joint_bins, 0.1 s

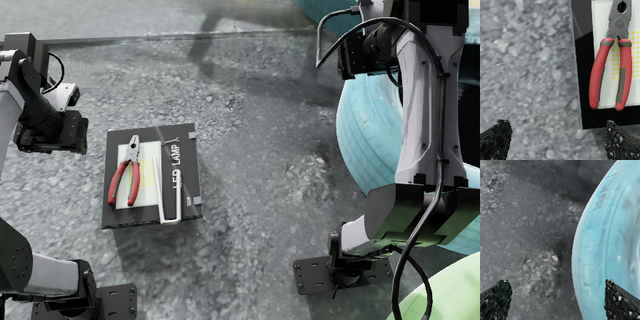R joints -12 76 100 -84 -7 -13, 272 -299 332, 51 1 -86, 3 -100 1, 65. L joints -2 77 78 -80 0 6, 251 253 215, 19 -1 -98, -15 -99 -2, 65. Camera -230 -11 850, 54 -8 -84, -14 -99 0

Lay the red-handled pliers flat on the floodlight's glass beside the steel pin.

128 128 128 128 128 128 178 128 128 128 128 128 128 179
